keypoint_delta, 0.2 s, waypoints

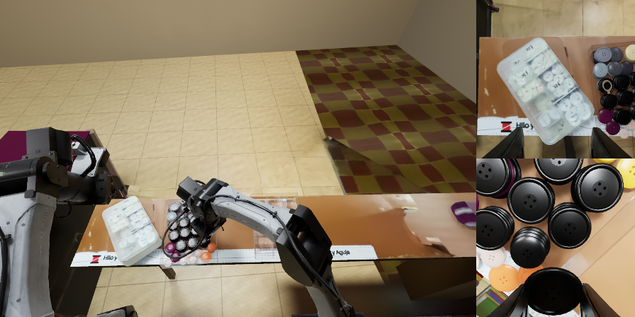R -86 732 322, -10 99 8, 65 1 76, 35. L -337 511 322, -2 89 46, 100 1 3, 43. Camera 815, 1 76 65, 100 -1 0

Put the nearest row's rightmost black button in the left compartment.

R564488550499501524515501491 L500500500495500500504500500
